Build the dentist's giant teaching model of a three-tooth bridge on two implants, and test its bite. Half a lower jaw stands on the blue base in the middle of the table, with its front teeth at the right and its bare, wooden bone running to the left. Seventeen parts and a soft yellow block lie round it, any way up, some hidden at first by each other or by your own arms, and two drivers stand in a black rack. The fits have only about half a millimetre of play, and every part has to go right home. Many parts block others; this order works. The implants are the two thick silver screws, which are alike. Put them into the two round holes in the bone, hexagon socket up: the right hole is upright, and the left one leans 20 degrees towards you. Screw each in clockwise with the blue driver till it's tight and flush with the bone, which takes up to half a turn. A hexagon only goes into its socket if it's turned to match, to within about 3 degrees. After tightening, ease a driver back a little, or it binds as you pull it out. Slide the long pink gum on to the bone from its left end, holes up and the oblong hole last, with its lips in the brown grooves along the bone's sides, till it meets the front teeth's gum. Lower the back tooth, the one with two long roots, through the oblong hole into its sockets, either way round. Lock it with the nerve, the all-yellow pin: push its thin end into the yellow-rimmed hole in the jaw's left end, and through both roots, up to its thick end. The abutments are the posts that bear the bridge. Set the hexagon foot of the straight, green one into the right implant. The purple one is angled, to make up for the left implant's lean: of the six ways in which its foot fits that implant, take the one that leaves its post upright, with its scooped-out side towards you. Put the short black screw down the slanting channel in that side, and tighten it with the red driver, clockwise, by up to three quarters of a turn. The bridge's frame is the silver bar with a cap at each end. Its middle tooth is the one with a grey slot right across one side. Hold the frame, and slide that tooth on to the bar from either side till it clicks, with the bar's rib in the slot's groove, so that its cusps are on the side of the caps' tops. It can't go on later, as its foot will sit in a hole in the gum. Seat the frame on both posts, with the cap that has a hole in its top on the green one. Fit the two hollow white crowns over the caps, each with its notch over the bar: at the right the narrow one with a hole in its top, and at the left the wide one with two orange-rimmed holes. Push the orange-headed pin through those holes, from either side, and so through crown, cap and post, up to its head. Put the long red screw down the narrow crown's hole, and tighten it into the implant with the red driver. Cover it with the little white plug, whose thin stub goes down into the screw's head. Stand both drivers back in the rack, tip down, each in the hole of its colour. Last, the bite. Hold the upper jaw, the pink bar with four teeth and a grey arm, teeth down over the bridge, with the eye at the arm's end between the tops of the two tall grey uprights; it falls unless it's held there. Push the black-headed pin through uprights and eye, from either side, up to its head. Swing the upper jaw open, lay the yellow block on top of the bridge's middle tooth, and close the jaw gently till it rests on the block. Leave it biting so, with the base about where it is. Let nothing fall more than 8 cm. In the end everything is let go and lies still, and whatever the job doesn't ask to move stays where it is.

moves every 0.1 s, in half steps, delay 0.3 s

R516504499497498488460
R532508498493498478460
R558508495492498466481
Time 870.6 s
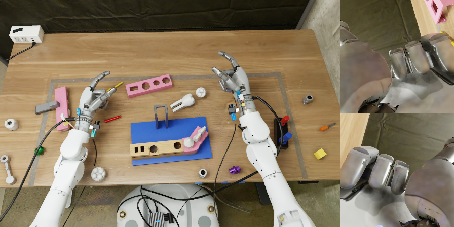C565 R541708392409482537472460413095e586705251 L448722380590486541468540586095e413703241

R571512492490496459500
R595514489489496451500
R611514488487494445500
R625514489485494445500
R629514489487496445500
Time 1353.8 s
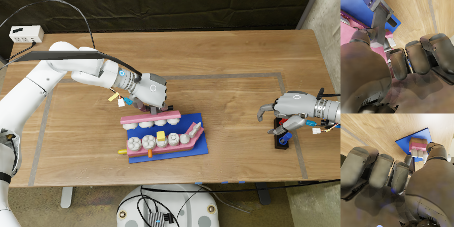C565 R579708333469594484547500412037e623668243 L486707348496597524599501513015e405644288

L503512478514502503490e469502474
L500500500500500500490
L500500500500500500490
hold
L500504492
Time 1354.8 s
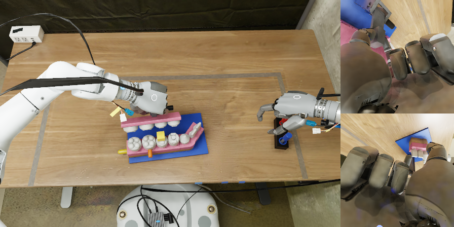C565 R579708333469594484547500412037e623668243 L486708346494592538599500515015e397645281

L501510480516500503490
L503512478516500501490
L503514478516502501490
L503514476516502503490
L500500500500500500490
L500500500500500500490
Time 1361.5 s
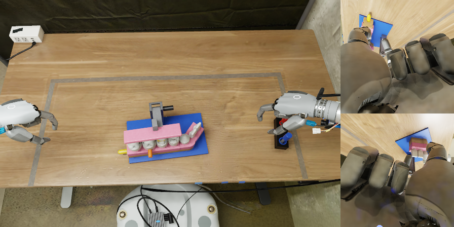C565 R579708333469594484547500412037e623668243 L408702324531594487536500593027e375653227

L508504492
L508504492
L508504492
L508502494
L506500496
L504500496
L504502496
L504502496
L504502494
L518520497499494490470
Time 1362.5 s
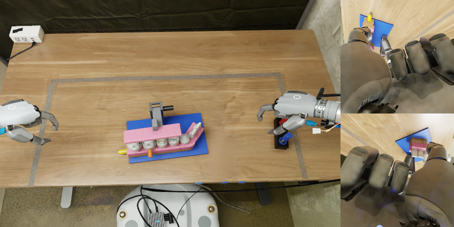C565 R579708333469594484547500412037e623668243 L408702324532594487537500593027e375654226

L530536498497488478470
L546566492494484468500e522592471
L558586495494480460500e532610468
L574600498494476454500
L580612498492476454500
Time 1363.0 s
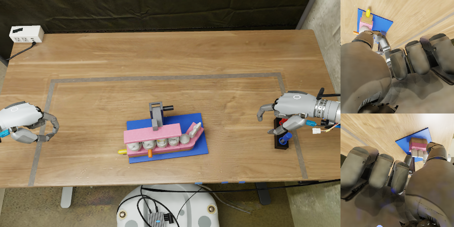C565 R579708333469594484547500412037e623668243 L411707325541591489530498595000e377659224

L588618495490476453500
L596612497492476454500
L602596501494478456500
L606586504494480458500
L600564505496482464500
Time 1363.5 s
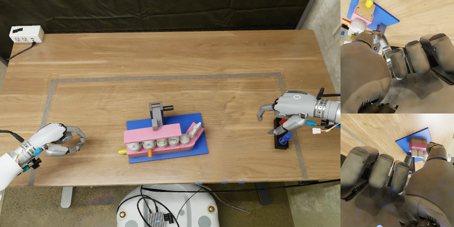C565 R579708333469594484547500412037e623668243 L426730326570572497510496599000e386683218

L592548505496484470500
L574524504499490480500
L562510501501498490500
L536498502
L516494499
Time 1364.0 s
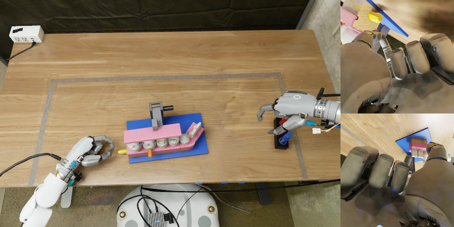C565 R579708333469594484547500412037e623668243 L450750327589545510489500599000e406702217

L508496498
L506496498
L506496498
L506496498
L506496496
L506496496
L506498498
L504498498
L504498496
L504498498
L504498498
L504498498
L504498498
L504498498
L504498498
L504498498
L502498498
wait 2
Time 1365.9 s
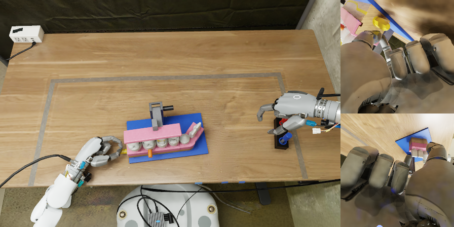C565 R579708333469594484547500412037e623668243 L456751328590543510489500599000e409704217

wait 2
L504500504500498500500
L507500510498496498500
L508500506
L508500500
L510500499
L512500501
L512502501
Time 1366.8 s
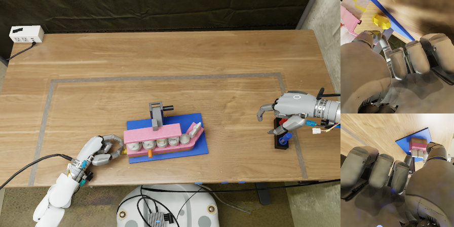C565 R579708333469594484547500412037e623668243 L457750329590542512487501599000e410704217

L512502499
L510500501
L510500501
L512500499
L500500500
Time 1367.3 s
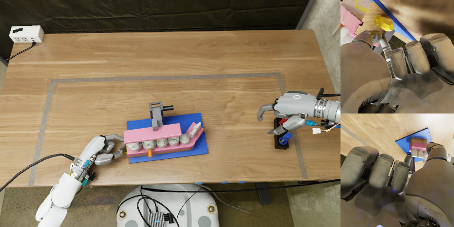C565 R579708333469594484547500412037e623668243 L459751329590542512487501599000e411705216

hold
hold
hold
hold
L504500500
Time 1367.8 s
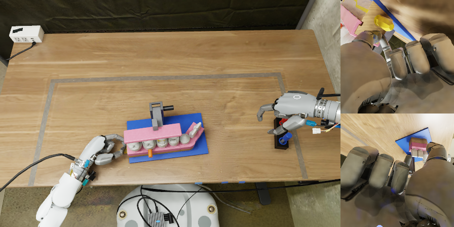C565 R579708333469594484547500412037e623668243 L459750330590542512487501599000e411705216

L504500500
L506500500
L508500500
L510500501
L512500501
L514500499
L516500499
L516498499
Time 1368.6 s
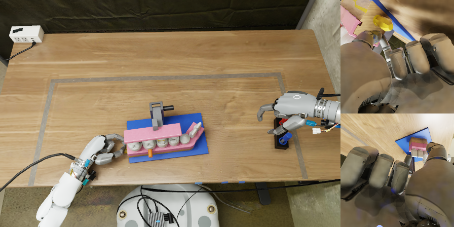C565 R579708333469594484547500412037e623668243 L459751330590542512486501599000e411705216

L518498497
L518498497
L518498495
L518498495
L518498495
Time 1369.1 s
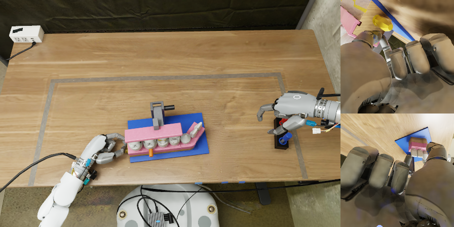C565 R579708333469594484547500412037e623668243 L460751331590542512486501599000e411705216

L518498495
L518498495
L516498495
L516498495
L514498495
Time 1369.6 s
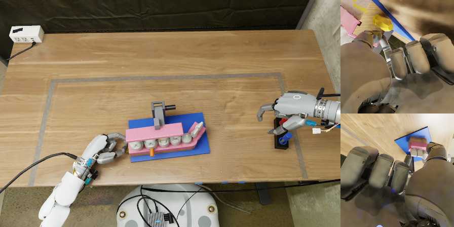C565 R579708333469594484547500412037e623668243 L461751331590542513485501599000e412705216

L514498495
L514500495
L514500493
L514498495
L514498495
L506494492
L498490492
L482484491
L466478492
L473478523499498512500
L489476550499496522500
L494452576502496530500
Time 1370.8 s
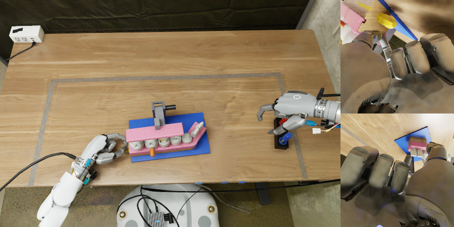C565 R579708333469594484547500412037e623668243 L459749330590541511487501599000e410704216

L487438589504494536500
L481408599514492539500
L481394601518492539500
L483380593522492537537
L487368585526492533537
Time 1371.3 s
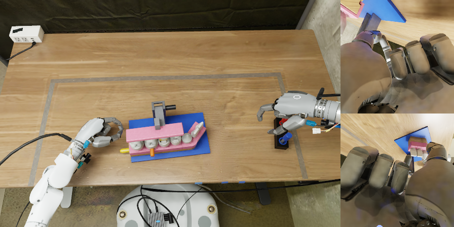C565 R579708333469594484547500412037e623668243 L455741345577562514483498599000e405701218

L500362568528496530521
L509360559530498530500
L524360543531504528500
L534360534531506526500
L547362521533510526500
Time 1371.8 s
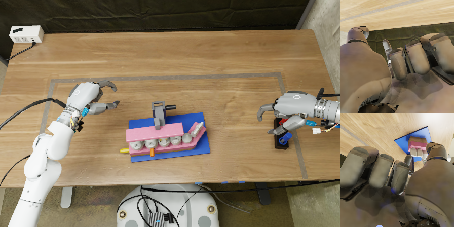C565 R579708333469594484547500412037e623668243 L452713366553578533481474595034e401697229

L560364507533516524500e477464549
L573376490533522526500e475462547
L581384478532524530500
L596406457530530532500
L603422443530534534500
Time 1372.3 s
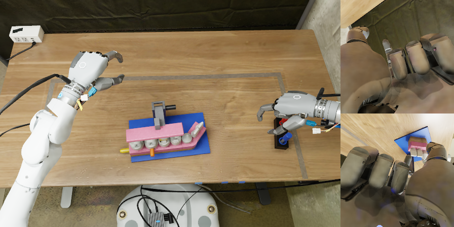C565 R579708333469594484547500412037e623668243 L463681371538578550498447585034e397691240

L600456429526538539500
L594482419524540543500
L579514414520538547500
L565536411518538547500
L543562416517534549500
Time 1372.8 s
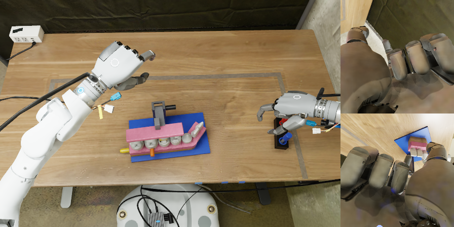C565 R579708333469594484547500412037e623668243 L487663358531575559539434564034e392682250

L524578421515532551500
L502594428513530555500
L485600439515526555500
L467604452515522553500
L456606458513522553500
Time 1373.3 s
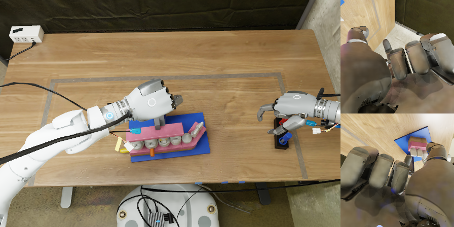C565 R579708333469594484547500412037e623668243 L499678336516577562581454536034e388673254

L452592469512516547500
L453576477512512539500
L474558499507508520500
L493548512500504506500
L499528512
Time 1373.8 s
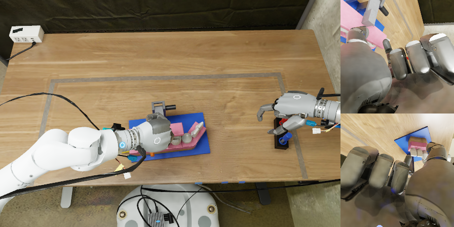C565 R579708333469594484547500412037e623668243 L489703327493570571598493517034e385668253

L502510502
hold
hold
hold
L507500512
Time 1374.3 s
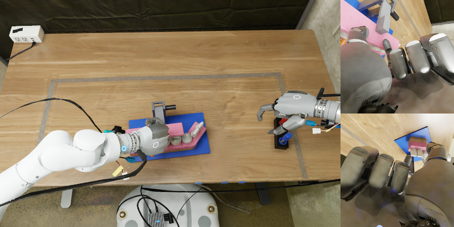C565 R579708333469594484547500412037e623668243 L486711328490568573599499514034e386670253

L515502527498502498500
L518502537
L518504541
L510514533
L505522522
L499522514
L499518510
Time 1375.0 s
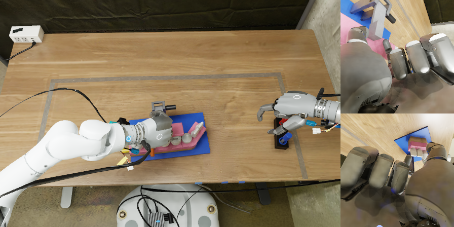C565 R579708333469594484547500412037e623668243 L489712335492569572599498513034e390672258

L500510504
L502504500
L502502500498500498464
L500502500498500498464
L498500500500500500488
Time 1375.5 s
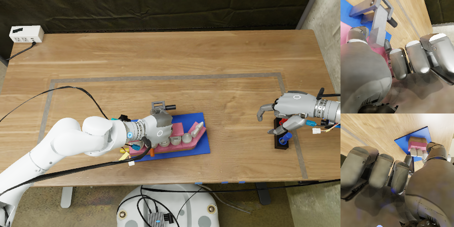C565 R579708333469594484547500412037e623668243 L489716339492569572599498513034e392674259

L498502500500500500488
L498502500500500500488
hold
hold
L498498502494500500490
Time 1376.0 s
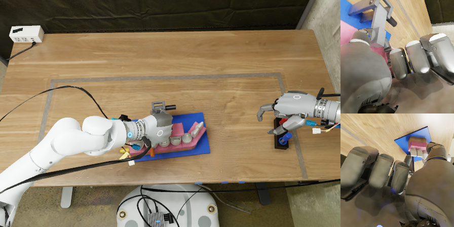C565 R579708333469594484547500412037e623668243 L490716339492569572599498513015e392674259

L500494504488500499490
L499488510484500499490
L499484512480500499490
L497484514478500497490
L497484516478500497490
L499486516480500499490
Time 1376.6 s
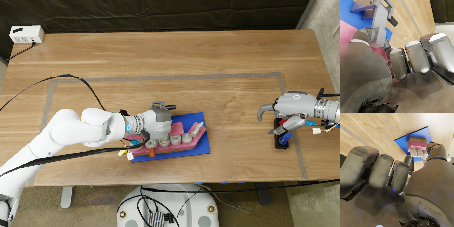C565 R579708333469594484547500412037e623668243 L489715339493576565599498513015e393672264

L499488514482500499490
L499492510492500500490
L500496504
hold
hold
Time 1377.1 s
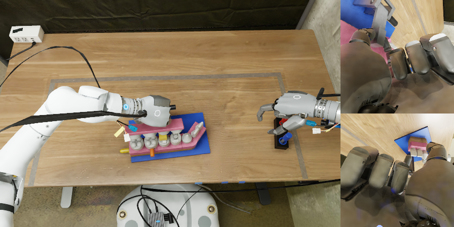C565 R579708333469594484547500412037e623668243 L489712342495586550599498514015e398668272

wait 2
L500502498508500502490
L500506494516500503490
L501510490518500501490
L501510490518500501490
L500506494512500501490
L500506494510500501490
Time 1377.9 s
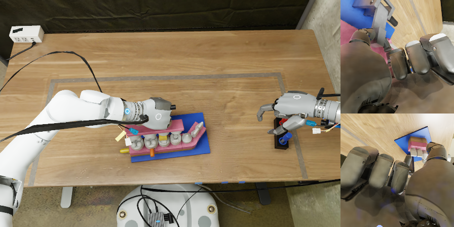C565 R579708333469594484547500412037e623668243 L489713341494583556599499513015e397669270

L500508494514498501490
L500508494514498501490
L500506494510500499490
L500504498506500498490
L500502498
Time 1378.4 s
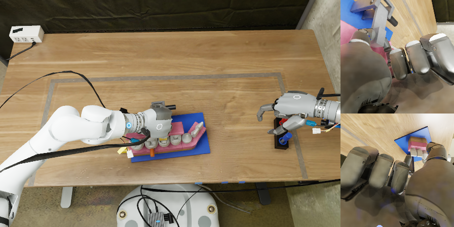C565 R579708333469594484547500412037e623668243 L489715339493575566599498513015e394672264

L500502500504500500490
hold
L500502500504498500490
hold
L500502500
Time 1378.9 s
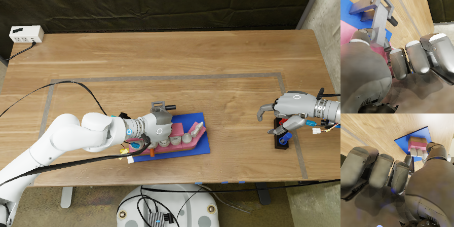C565 R579708333469594484547500412037e623668243 L489716339493571570599498512015e392673261

L500502500502500500490
hold
hold
hold
hold
